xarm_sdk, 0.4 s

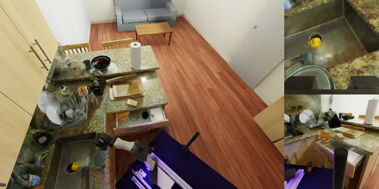R 478 -110 200, 76 12 -63, -1 -98 -19, 14. Camera 81 210 1426, 6 -62 -78, -100 -9 0
arm.set_servo_cartesian([478.0, -110.4, 200.4, -163.0, -48.4, -13.6])
arm.set_gripper_position(163)

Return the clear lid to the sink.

arm.set_servo_cartesian([476.5, -110.7, 187.1, -163.2, -48.2, -13.4])
arm.set_gripper_position(0)
